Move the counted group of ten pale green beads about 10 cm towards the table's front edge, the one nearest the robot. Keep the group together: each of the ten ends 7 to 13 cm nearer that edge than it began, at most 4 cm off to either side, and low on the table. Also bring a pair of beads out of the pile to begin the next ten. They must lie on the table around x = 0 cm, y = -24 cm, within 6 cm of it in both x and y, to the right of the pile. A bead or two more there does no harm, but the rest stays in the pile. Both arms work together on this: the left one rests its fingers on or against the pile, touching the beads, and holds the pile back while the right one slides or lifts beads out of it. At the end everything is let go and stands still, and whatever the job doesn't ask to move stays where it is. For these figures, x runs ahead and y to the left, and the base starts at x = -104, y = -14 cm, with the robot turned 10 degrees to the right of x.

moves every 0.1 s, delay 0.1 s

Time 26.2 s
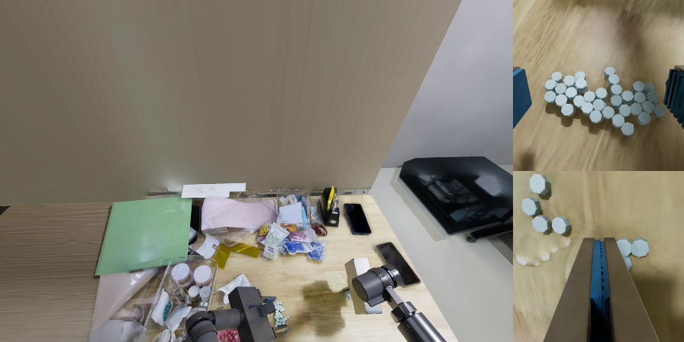C542 R582714324500597525501525403000e591635241 L520704305566571526537500407074e422636244 E500541

R501500478
R501500479
R500500483
R500500488
R500496495e507499496
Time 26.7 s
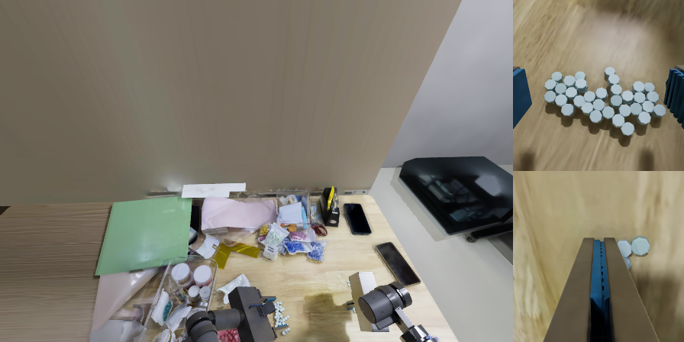C542 R582714313500597524501524403000e591636232 L520704305566571526537500407074e422636244 E500541

R500491501e507499502
R502490508
R502490513
R505493525
R507497535
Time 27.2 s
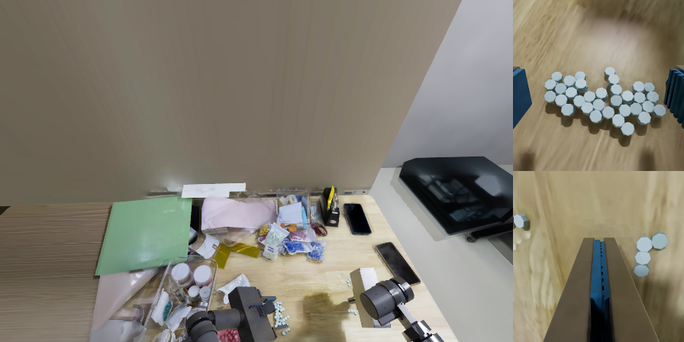C542 R583711318500597524501524403000e593635238 L520704305566571526537500407074e422636243 E500541

R508496541
R508496543
R507496537
R506496530
R504498519
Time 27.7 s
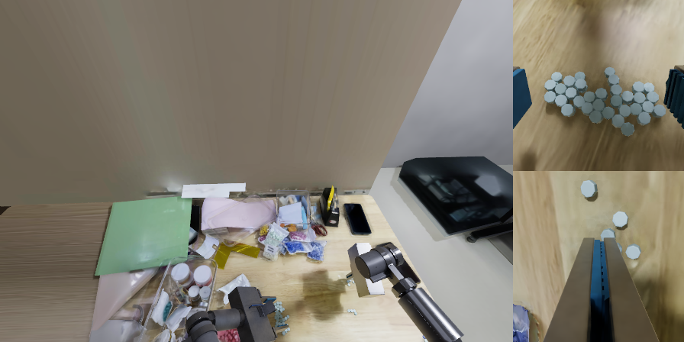C542 R587710337500597524501524403000e594632254 L520704305566571526537500407074e422636244 E500541

R502498512
R500498505
R500499502
hold
hold
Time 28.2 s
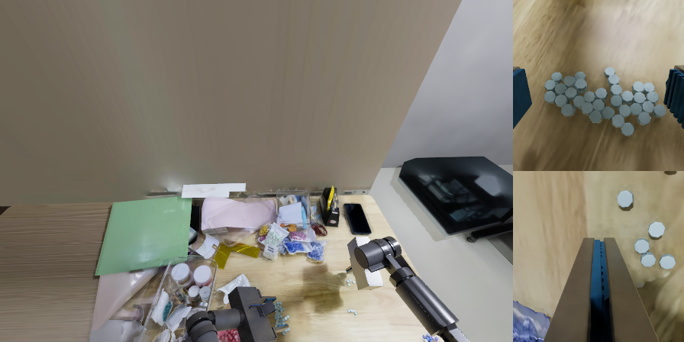C542 R588710340500597524501524403000e594630258 L520704305566571526537500407074e422636244 E500541

hold
R501504499
R503510498
R503512497
R502511497
R501506492
R500502488
